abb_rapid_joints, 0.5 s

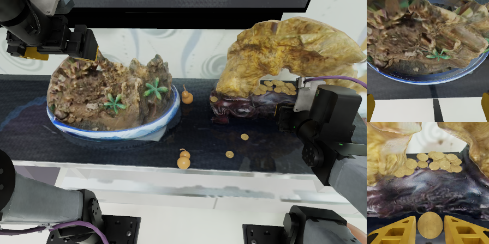R joints -4 50 19 4 -1 -1, 302 -249 130, 89 -5 -46, -5 -100 1, 22. L joints 12 78 99 -84 6 12, 278 273 298, 45 -1 -89, -2 -100 0, 93. Camera -84 -4 546, 62 6 -78, 7 -100 -3
T_ROB_R: MoveAbsJ [-4.0,49.6,18.8,3.6,-0.7,-1.0], vmax, fine, tool0;
T_ROB_R: g_MoveTo 22.2;
T_ROB_L: MoveAbsJ [12.0,78.2,98.5,-84.0,5.8,11.8], vmax, fine, tool0;
T_ROB_L: g_MoveTo 93.0;

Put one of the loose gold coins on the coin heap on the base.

T_ROB_R: MoveAbsJ [-5.7,74.0,21.4,40.5,2.2,0.7], vmax, fine, tool0;
T_ROB_R: g_MoveTo 16.1;
